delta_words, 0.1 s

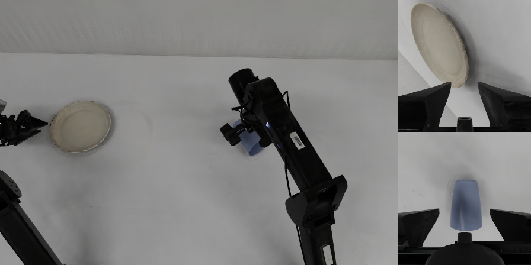R 134 776 442, 5 97 22, 82 -17 55, 88. L -508 832 474, 54 72 45, -73 66 -18, 45. Camera 881, -1 88 48, 100 1 0

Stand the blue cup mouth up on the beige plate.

R right 1 tipaway 0 L right 1 down 4 away 2 close 1
